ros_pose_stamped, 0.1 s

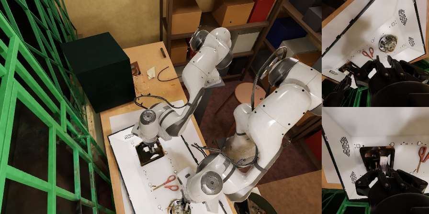R 497 205 111, 2 0 -100, -16 99 0, 23. L 396 499 194, 16 -7 -99, 42 91 0, 38. Camera 522 613 1147, -11 -54 -84, -98 21 0
right_pose: {position: {x: 0.4970, y: 0.2051, z: 0.1105}, orientation: {x: -0.082, y: 0.997, z: 0.001, w: 0.011}}
right_gripper: {position: 0.0225}
left_pose: {position: {x: 0.3960, y: 0.4988, z: 0.1941}, orientation: {x: 0.212, y: 0.973, z: -0.017, w: 0.084}}
left_gripper: {position: 0.0381}

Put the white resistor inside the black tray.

right_pose: {position: {x: 0.4967, y: 0.2223, z: 0.0730}, orientation: {x: -0.109, y: 0.994, z: 0.000, w: -0.002}}
right_gripper: {position: 0.0000}
left_pose: {position: {x: 0.3961, y: 0.4987, z: 0.1941}, orientation: {x: 0.212, y: 0.973, z: -0.017, w: 0.084}}
left_gripper: {position: 0.0378}
